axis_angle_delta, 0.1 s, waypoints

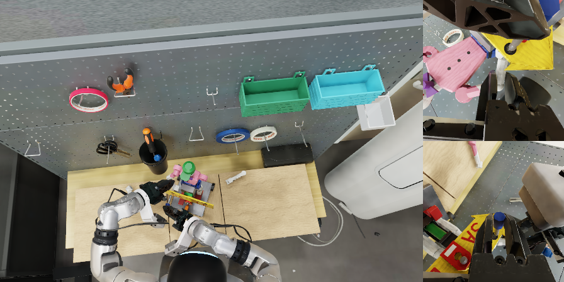R 231 135 225, 46 76 -46, 9 48 88, 14. L 313 133 245, 61 -60 -52, 19 75 -63, 13. Camera 75 -10 1257, 36 2 -93, 8 -100 1

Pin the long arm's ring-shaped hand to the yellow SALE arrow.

right position: 0.5 -0.3 -0.3; rotation: 0.68 -0.69 -0.24 1.4; gripper: 0.0
left position: -0.1 0.2 -0.1; rotation: 0.99 -0.16 -0.01 3.2; gripper: 0.0
